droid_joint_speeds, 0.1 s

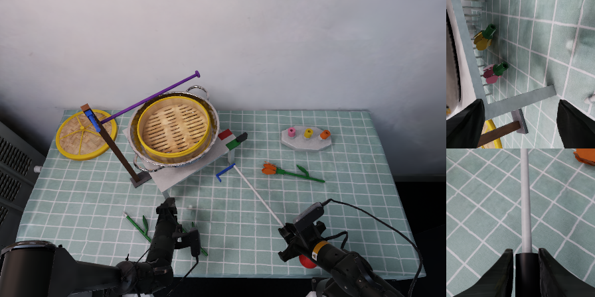R joints 35 39 -7 1 19 -1, 156 -187 94, 54 38 -75, 57 -82 0, 18. L joints -81 87 -20 79 56 -59, 208 137 95, 83 2 -56, -56 -3 -83, 59. Camera -17 -15 849, 50 1 -87, 1 -100 0

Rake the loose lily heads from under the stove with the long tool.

[0.24, 0.59, -0.04, -0.03, -0.20, 0.02, 1.00, 0.00, 0.00, 0.00, 0.00, 0.00, 0.00, 0.41]
